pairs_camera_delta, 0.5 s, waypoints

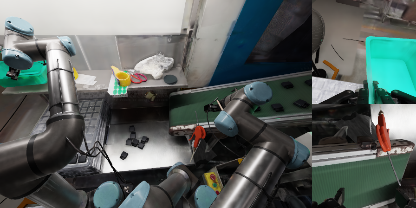R 321 39 694, -1 24 97, -100 -6 0, 88. L -721 -139 643, -67 50 54, -19 -83 53, 11. Camera 949, 3 -68 -74

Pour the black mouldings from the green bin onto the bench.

L: position x=-2 y=-4 z=+30 rotation rx=-0.3 ry=-0.4 rz=+0.4 grip=-10
